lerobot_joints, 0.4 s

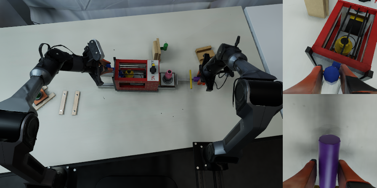R joints -11 110 -61 12 49 79, 323 -332 46, 2 13 -99, -99 16 0, 22. L joints -6 111 -73 -58 50 99, 384 61 143, 17 -69 -70, -97 -24 0, 19. Camera 6 -2 869, 32 -7 -94, -14 -99 2
{"right_j1.pos": -11.0, "right_j2.pos": 109.7, "right_j3.pos": -61.2, "right_j4.pos": 12.0, "right_j5.pos": 49.1, "right_j6.pos": 79.4, "right_grip.pos": 22, "left_j1.pos": -5.7, "left_j2.pos": 110.9, "left_j3.pos": -72.8, "left_j4.pos": -57.8, "left_j5.pos": 50.1, "left_j6.pos": 99.1, "left_grip.pos": 19}

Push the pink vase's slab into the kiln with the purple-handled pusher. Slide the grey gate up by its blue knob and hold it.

{"right_j1.pos": -9.3, "right_j2.pos": 109.4, "right_j3.pos": -61.0, "right_j4.pos": 11.4, "right_j5.pos": 48.7, "right_j6.pos": 82.0, "right_grip.pos": 11, "left_j1.pos": -5.7, "left_j2.pos": 110.9, "left_j3.pos": -72.8, "left_j4.pos": -57.8, "left_j5.pos": 50.1, "left_j6.pos": 99.1, "left_grip.pos": 6}
